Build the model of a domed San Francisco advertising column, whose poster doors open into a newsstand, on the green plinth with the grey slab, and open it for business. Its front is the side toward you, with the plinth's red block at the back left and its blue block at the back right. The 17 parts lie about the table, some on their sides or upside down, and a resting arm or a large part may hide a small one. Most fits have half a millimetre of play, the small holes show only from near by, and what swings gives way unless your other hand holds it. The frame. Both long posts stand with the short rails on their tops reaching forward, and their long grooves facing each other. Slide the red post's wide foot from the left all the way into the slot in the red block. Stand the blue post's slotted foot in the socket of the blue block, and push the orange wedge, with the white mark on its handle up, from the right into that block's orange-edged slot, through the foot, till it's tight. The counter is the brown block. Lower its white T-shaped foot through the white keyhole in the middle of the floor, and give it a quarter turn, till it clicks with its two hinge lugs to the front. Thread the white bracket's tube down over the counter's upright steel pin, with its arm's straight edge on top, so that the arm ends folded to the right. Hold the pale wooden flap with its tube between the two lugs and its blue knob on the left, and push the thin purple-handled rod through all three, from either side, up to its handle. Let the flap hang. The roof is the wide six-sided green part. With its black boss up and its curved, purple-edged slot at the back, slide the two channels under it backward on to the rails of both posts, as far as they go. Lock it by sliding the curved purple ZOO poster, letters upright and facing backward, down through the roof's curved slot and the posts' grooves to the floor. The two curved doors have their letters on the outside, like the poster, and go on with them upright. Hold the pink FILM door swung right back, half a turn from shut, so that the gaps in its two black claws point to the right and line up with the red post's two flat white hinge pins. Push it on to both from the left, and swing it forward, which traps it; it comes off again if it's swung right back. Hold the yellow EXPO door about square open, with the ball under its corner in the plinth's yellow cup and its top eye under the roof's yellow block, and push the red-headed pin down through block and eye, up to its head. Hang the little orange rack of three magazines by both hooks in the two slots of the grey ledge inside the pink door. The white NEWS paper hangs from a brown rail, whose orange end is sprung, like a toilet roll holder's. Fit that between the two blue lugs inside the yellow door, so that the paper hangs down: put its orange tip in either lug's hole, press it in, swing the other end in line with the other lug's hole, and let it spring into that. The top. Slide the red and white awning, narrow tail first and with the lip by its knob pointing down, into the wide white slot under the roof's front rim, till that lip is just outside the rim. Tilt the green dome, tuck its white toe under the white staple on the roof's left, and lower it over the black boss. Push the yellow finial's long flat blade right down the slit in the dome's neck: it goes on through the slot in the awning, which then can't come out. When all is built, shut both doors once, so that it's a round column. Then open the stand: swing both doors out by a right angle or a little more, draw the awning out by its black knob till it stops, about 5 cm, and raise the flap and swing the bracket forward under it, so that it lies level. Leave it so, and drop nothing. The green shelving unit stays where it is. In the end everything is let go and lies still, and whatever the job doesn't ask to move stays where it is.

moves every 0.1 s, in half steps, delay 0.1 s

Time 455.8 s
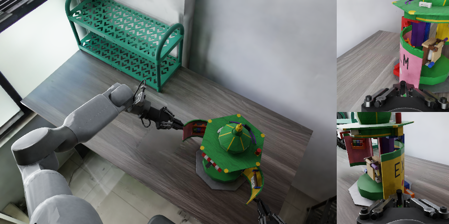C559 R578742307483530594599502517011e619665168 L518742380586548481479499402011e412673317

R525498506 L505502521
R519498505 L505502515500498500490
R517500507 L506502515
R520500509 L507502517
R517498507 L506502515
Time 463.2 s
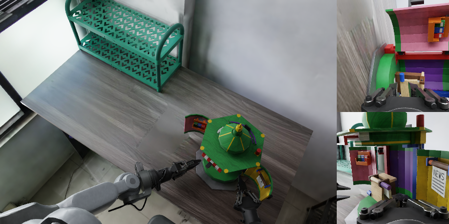C559 R561743328490509599600502510001e603691180 L530751347589512544513401502023e402692272

L517502503489494496500
L514500502491494495500
L510500498
L506498497
hold
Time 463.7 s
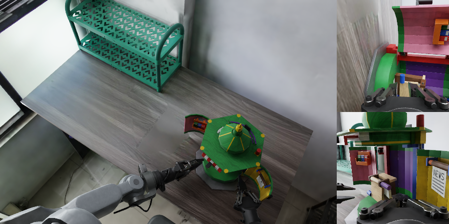C559 R561743328490509599600502510001e603691180 L532752348587513547510401509023e404695271

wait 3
L517502507
L529506516502500502500
L531506517
L523506515
L513506508
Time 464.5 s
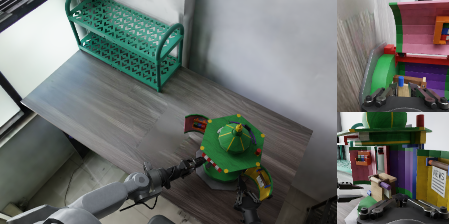C559 R561743328490509599600502510001e603691180 L538752351587512548510401508023e408697272

L511504506
L513506504
L515504506
L515506504
L515506504
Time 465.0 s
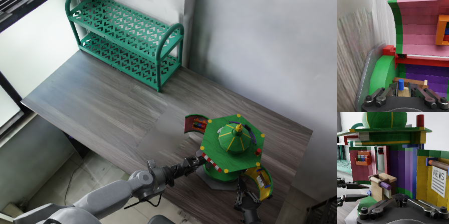C559 R561743328490509599600502510001e603691180 L541753353587512548510401508023e411699274

L512506502
L506504501
hold
hold
hold
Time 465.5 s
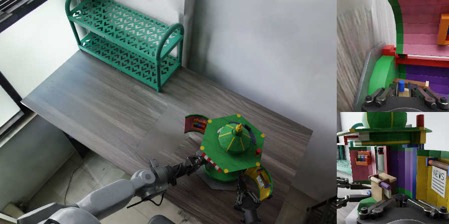C559 R561743328490509599600502510001e603691180 L542753354587512548510401508023e413700274

hold
L500500500500502500476
L500500500500502500476
L500500502500500502486
L498500500500500500491
L498498500500500500491
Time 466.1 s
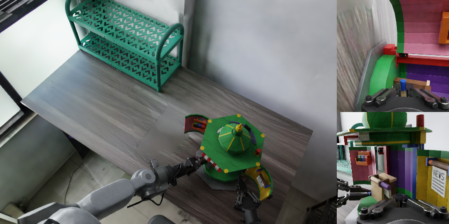C559 R561743328490509599600502510001e603691180 L542754354587513547510401508010e413700274

L498500500500500500491
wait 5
L489498492
L479496483
L474492478
L476486479
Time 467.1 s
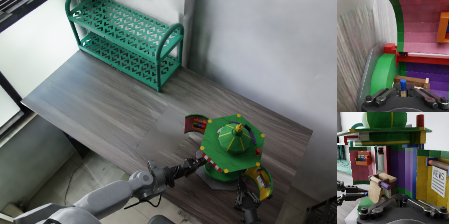C559 R561743328490509599600502510001e603691180 L540753351588513547510401508010e410698273

L479482481
L481478483
L484474486
L486472488
L488470490
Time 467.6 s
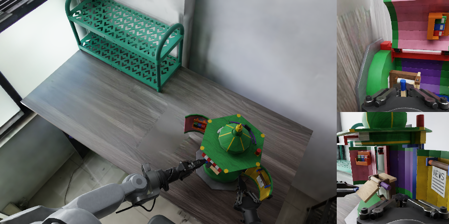C559 R561743328490509599600502510001e603691180 L535748347588513547510401508010e404694271

L493468493
L495466497
L498466498
L500480500e494498491
L500492500e500502490
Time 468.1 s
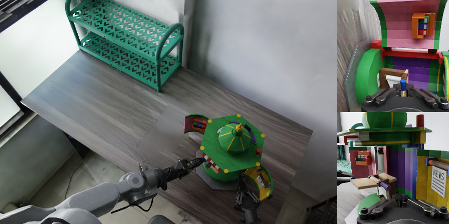C559 R561743328490509599600502510001e603691180 L534740346588513546510401508010e400691270

hold
hold
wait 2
R497502519
R494506537
R492502550
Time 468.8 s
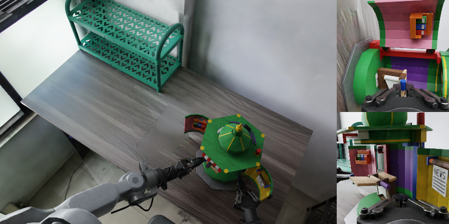C559 R561744330490510599600502510001e602692182 L534740346588513547510401508010e400691269

R492502550
R493502546
R492504540
R486502512
R482502487
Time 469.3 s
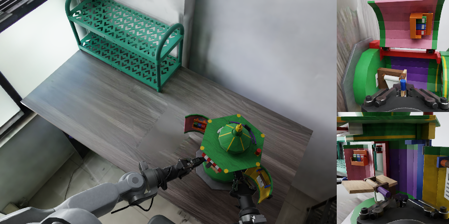C559 R559745340490509599600502509001e599697189 L534740346587513547510401508010e400691269

R475504474
R471506472
R466504475
R466502479
R467504483
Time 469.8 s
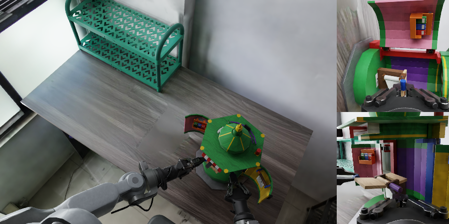C559 R553746335491509599600501509001e598697187 L534740346587513547510401508010e400691269

R466504487
R462504492
R461502494
R461502498
R462502502e476516500
